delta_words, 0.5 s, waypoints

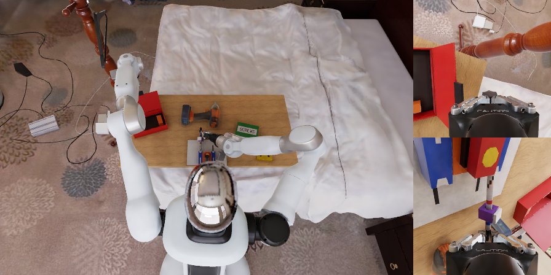R -24 1180 743, -55 53 65, -78 -61 -16, 10. L -385 1030 962, -16 87 46, -29 -49 82, 0. Camera 1376, 1 86 51, 100 -1 0

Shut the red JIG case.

R down 10 near 36 tipaway 0 close 10 L right 0
